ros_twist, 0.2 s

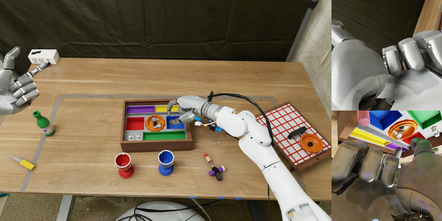R 561 -34 116, -7 52 -85, -98 -17 -2, 23, tips -62 -148 226, -58 -179 227, -31 -147 129, -10 -149 125, 9 -156 118. L 525 339 441, 53 -75 40, 45 -15 -88, 95, tips -64 112 217, -67 226 217, -20 149 122, 1 151 118, 20 157 110. Camera 26 -13 889, 59 0 -80, -1 -100 0

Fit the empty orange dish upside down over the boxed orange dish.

right_twist: {linear: {x: -0.033, y: -0.132, z: 0.046}, angular: {x: -0.11, y: 0.00, z: -0.08}}
right_gripper: {position: 0.026}
right_thumb: {thumb_x: 0.000, thumb_y: 0.000, thumb_z: 0.000}
right_index: {index_x: 0.000, index_y: 0.000, index_z: 0.000}
right_middle: {middle_x: 0.000, middle_y: 0.000, middle_z: 0.000}
right_ring: {ring_x: 0.000, ring_y: 0.000, ring_z: 0.000}
right_little: {little_x: 0.000, little_y: 0.000, little_z: 0.000}
left_twist: {linear: {x: 0.000, y: 0.000, z: 0.000}, angular: {x: 0.00, y: 0.00, z: 0.00}}
left_gripper: {position: 0.095}
left_thumb: {thumb_x: 0.000, thumb_y: 0.000, thumb_z: 0.000}
left_index: {index_x: 0.000, index_y: 0.000, index_z: 0.000}
left_middle: {middle_x: 0.000, middle_y: 0.000, middle_z: 0.000}
left_ring: {ring_x: 0.000, ring_y: 0.000, ring_z: 0.000}
left_little: {little_x: 0.000, little_y: 0.000, little_z: 0.000}
